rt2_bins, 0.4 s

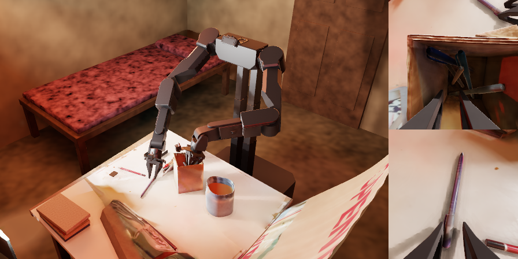R 650 -29 17, 62 36 -70, 51 -86 0, 25. L 568 153 132, 37 -9 -92, -51 -85 -12, 21. Camera 1543 1059 1255, -61 -55 -56, -67 74 0

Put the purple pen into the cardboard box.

0 128 128 128 128 128 129 215 128 128 128 128 128 128 199
